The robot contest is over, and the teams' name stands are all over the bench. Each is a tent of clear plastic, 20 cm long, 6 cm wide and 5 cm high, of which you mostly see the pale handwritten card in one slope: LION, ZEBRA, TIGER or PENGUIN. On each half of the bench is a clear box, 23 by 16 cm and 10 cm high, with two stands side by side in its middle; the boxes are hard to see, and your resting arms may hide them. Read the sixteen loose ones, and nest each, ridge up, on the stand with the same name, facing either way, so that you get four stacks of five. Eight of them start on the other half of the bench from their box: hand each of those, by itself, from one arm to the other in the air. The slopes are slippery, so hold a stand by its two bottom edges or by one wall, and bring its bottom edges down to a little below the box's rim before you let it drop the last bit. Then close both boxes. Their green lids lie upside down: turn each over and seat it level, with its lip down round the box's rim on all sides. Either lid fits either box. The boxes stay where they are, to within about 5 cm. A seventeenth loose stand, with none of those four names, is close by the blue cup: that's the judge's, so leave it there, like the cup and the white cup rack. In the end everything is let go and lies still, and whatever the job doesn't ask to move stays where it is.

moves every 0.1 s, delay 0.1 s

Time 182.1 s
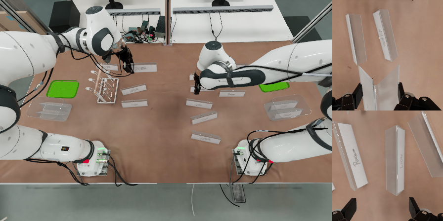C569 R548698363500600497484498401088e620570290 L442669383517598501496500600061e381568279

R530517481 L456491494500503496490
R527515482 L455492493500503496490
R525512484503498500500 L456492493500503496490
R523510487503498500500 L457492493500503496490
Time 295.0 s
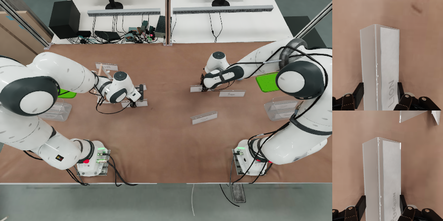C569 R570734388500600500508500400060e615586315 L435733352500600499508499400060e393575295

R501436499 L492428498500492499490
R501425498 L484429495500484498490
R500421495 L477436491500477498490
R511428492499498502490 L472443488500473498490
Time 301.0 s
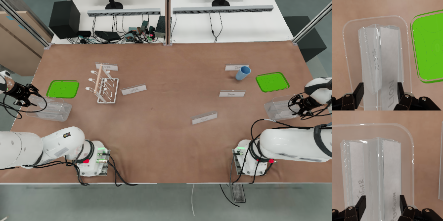C569 R715714331499600499514500401060e651567276 L287693336499600499519501598060e362566265

R510504505 L485541514501495499490
R510503505 L488538513502497499490
R510502506 L490533513
R510502506 L491528512
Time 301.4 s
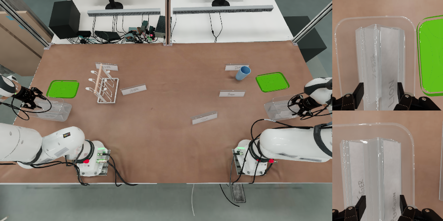C569 R715714331499600499514500401060e651567277 L284704336500600498513502599060e357568273

R510502506 L492521511
R509502504 L492518512
R508501503 L493516512
R506500503 L493516513
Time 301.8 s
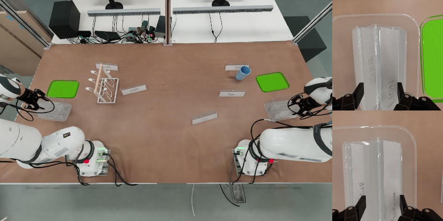C569 R716715332499600501516501401060e652567278 L284709336500600498512502599060e355569278

R504500502 L494516513
R501500501 L494517513
R499499501 L495517513
R498499500 L495515513
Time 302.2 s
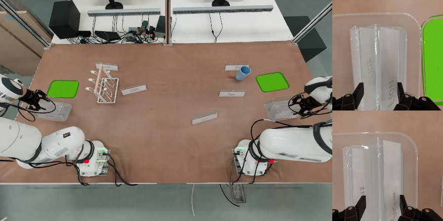C569 R718715333500600500516500401060e652567280 L283711337500600498512502599060e354569280

R498499500 L495512513
R498499500 L495509512
R498499500 L494507512
R498499500 L494506512
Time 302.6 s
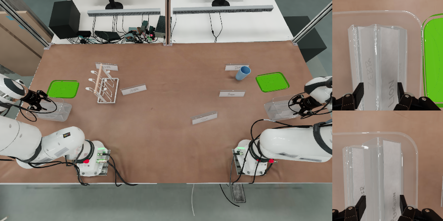C569 R718715333500600500516500401060e652567280 L284713337500600498512501599060e353570281

R498499500 L495506510
R498499500 L496506507
R498499500 L498504504
R498499500 L499502502
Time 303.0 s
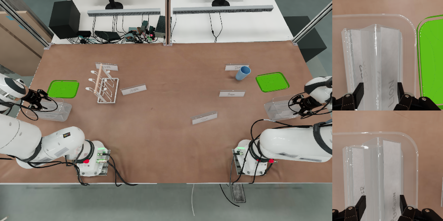C569 R718715333500600500516500401060e652567280 L282715340500600500513500599060e352571284

R498499500
L501497499
L501497499
L501497499
L501497499
L501497499
L502497499
L502497499
L502497499
L502498498
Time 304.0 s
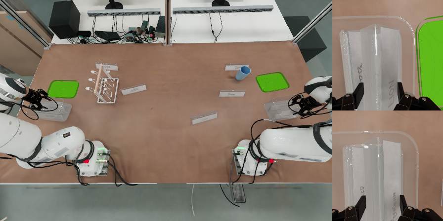C569 R718715333500600500516500401060e652567280 L282715340500600500513500599060e352572285

L502499498
L502500497
L502501497
L503501497
L502501497
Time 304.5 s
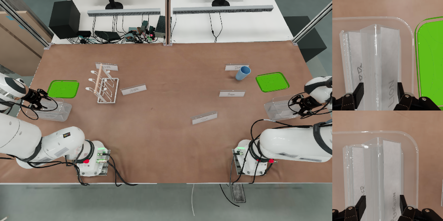C569 R718715333500600500516500401060e652567280 L282715340500600500513500599060e352571284

L501500498
hold
hold
hold
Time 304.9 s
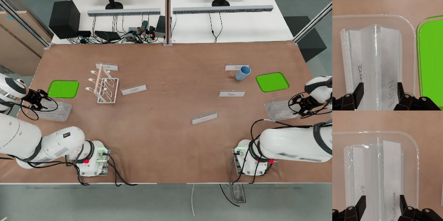C569 R718714333500600501516501401060e652567280 L282715340500600500513500599060e352571284

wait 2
R500500499500501500514 L500500500499500500514
R500500500500501500509 L500500500499500500510
R501500500500500500509 L500500500499500500510
R501500500500500500507 L500500500500500501506
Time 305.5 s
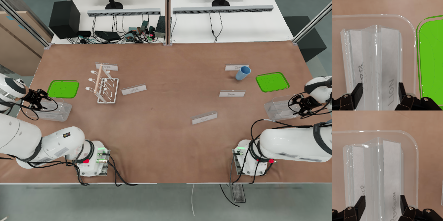C569 R718715333500600501516501401067e652567280 L282715340500600500513500599068e352571284

hold
hold
hold
hold
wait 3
